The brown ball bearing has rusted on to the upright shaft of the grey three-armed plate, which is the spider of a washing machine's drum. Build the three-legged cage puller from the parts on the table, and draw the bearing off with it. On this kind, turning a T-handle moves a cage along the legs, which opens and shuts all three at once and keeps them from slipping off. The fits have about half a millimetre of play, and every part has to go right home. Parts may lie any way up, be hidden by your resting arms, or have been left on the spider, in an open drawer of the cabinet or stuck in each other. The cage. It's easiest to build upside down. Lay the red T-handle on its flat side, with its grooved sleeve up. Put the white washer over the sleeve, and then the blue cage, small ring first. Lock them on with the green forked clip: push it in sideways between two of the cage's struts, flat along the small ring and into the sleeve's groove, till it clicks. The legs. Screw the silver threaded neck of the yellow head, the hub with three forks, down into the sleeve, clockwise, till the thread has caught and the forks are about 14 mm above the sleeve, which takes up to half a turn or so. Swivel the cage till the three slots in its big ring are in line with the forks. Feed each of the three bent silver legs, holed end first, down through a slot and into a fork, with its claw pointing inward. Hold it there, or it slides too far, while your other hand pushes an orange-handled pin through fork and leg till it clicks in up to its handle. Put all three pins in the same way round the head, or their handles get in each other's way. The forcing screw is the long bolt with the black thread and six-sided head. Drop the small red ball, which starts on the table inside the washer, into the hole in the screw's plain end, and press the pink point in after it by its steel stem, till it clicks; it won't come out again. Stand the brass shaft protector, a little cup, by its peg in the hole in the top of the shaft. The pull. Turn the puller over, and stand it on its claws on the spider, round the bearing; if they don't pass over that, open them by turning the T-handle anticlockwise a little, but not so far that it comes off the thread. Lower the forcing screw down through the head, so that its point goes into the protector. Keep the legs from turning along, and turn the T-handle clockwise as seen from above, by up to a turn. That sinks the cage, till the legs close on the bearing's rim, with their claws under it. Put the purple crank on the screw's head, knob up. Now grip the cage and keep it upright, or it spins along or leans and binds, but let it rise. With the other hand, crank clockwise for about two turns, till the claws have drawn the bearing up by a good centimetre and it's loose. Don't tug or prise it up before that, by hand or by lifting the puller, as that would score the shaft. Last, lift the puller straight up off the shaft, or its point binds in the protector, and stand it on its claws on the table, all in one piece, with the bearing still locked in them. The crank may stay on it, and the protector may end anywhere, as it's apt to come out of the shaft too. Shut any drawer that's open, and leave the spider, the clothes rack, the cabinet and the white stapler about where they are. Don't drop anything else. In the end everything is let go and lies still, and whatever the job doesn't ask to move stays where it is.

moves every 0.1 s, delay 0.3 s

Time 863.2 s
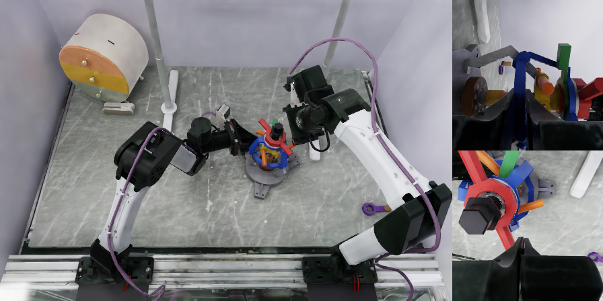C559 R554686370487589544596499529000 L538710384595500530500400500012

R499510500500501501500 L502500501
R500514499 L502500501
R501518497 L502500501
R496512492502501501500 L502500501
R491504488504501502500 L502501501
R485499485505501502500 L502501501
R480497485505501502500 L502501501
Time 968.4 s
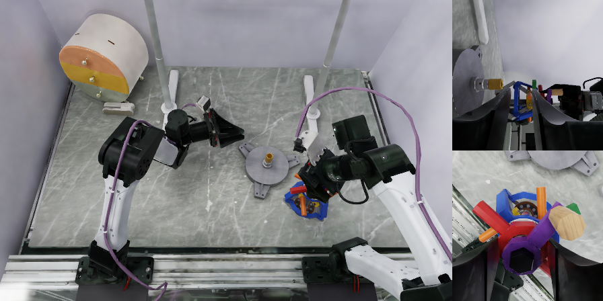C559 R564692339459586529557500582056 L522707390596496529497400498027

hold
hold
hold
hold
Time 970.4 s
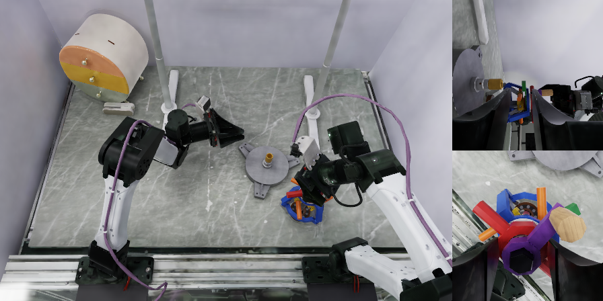C559 R563699339457586527557503582056 L522707390596496529497400498027

R501507500
R501507500
R501507500
R501507500
R500500500500500500490
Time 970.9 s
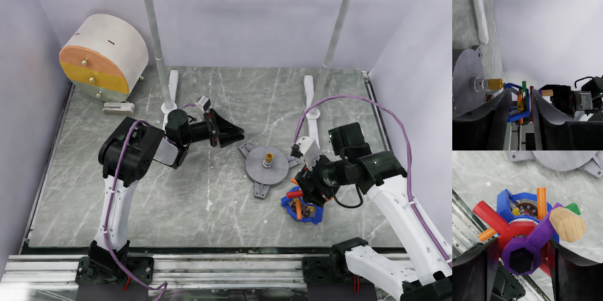C559 R563699339457586528557502582056 L522707390596496529497400498027

R500500500
hold
hold
R501499499
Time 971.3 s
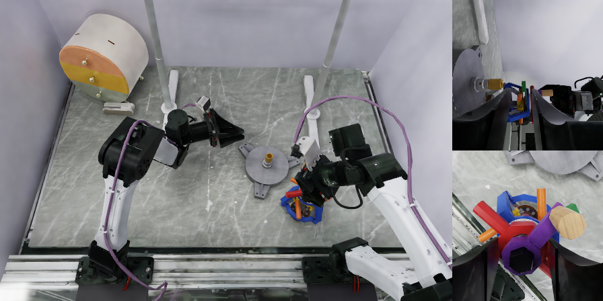C559 R563699340456585529557501582056 L522707390596496529497400498027

R502499498
R502499498500500500520
R502499498500500500520
R502500498499500500519
R502502494
R503503492496500498500
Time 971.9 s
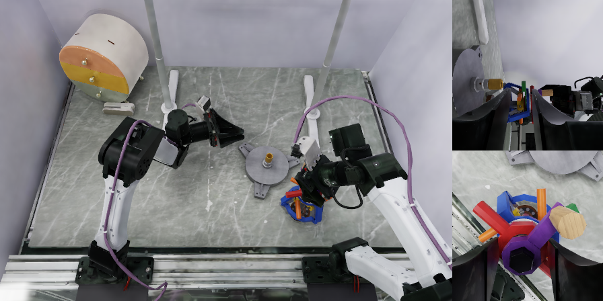C559 R563699340455584530557501582065 L522707390596496529497400498027

R503503491497500498500
R503503492496500498500
R503503492497500498500
R503503494497500498500
R504492495
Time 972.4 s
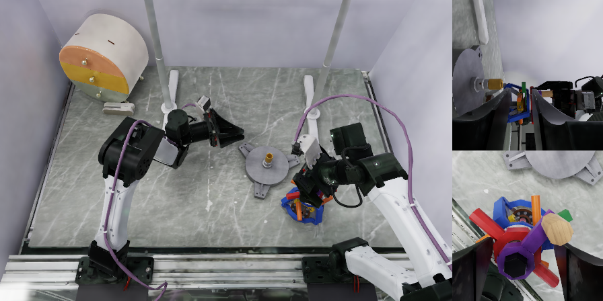C559 R562699341455584531557501582075 L522707390596496529497400498027

R506483496
R508469496
R509458498
R511450496
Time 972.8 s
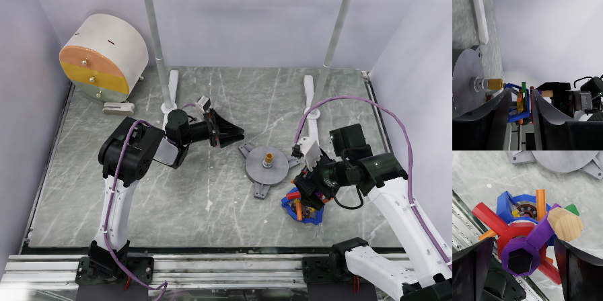C559 R563699339456585528557503582075 L522707390596496529497400498027

R511448492
R508463492
R504480492
R501496492497498500500
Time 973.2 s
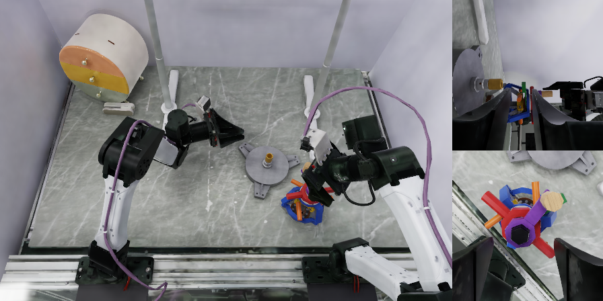C559 R567685338457584532559500581075 L522707390596496529497400498027

R500498496
R499496500
R499496502
R499495503
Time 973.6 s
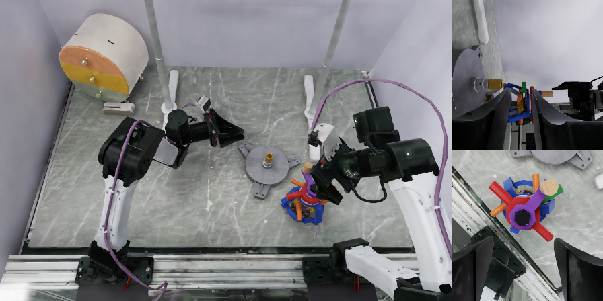C559 R568681336457585529558501581075 L522707390596496529497400498027

R499495503
R499496502
R499498501
hold
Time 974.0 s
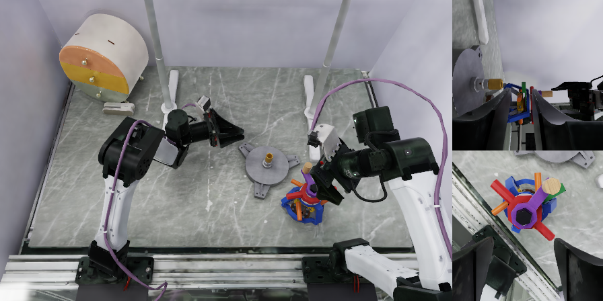C559 R568681336457586528558502582075 L522707390596496529497400498027

hold
hold
hold
hold
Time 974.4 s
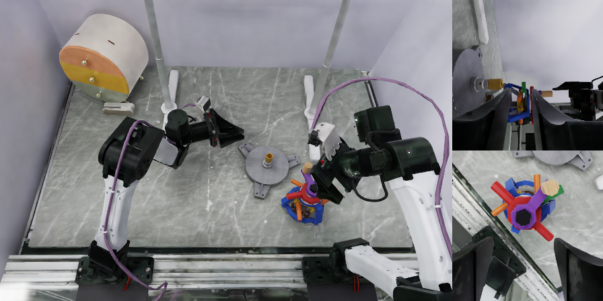C559 R568680336456585529557502582075 L522707390596496529497400498027

hold
hold
hold
hold
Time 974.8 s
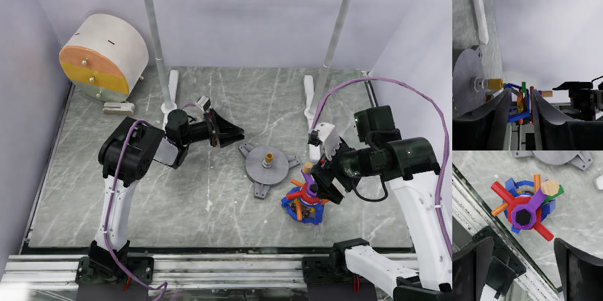C559 R568680336456585529557502582075 L522707390596496529497400498027

hold
hold
hold
hold
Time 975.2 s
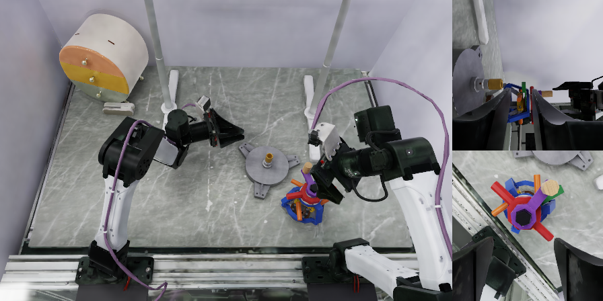C559 R568680336456585529557502582075 L522707390596496529497400498027

done
